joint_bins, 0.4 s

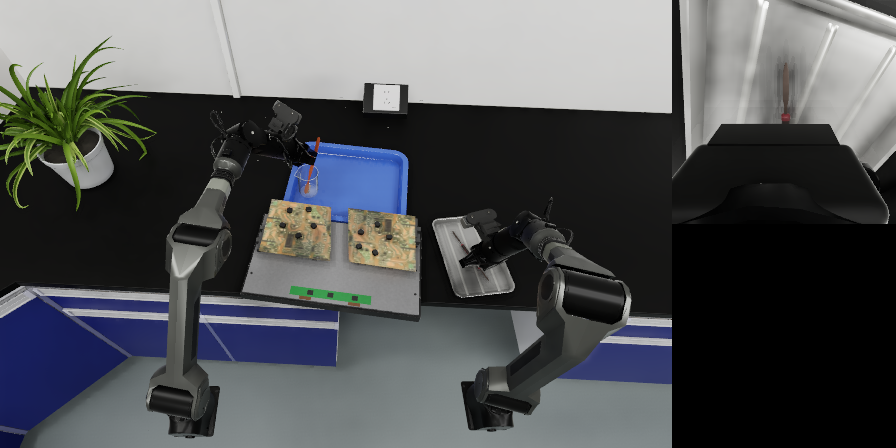R joints -15 99 -53 17 40 -50, 327 -346 20, 25 9 -96, -38 93 -1, 25. L joints -11 138 -131 -36 55 40, 576 78 145, 47 -58 -67, 68 72 -15, 35. Camera -146 27 866, 57 -2 -82, -2 -100 1

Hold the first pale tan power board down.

130 114 115 124 154 134 77 125 148 96 135 133 117 107
